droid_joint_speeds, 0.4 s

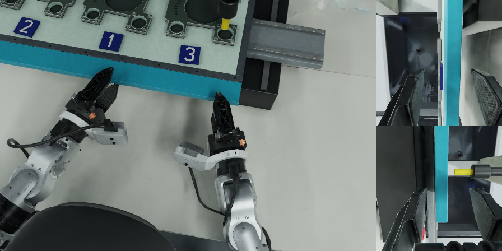R joints -16 -16 26 -17 -74 13 12, 358 -46 120, 94 35 0, 0 0 100, 45. L joints -11 42 -14 -12 51 3 0, 366 154 118, 95 -31 -1, 0 1 -100, 47. Camera 70 -55 682, 39 9 -92, 21 -98 0

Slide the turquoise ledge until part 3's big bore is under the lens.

[0.63, -0.08, 0.20, -0.59, -0.29, 0.09, -0.02, 0.46, -0.11, -0.01, -0.02, 0.12, -0.01, -0.03, 0.00, 0.47]
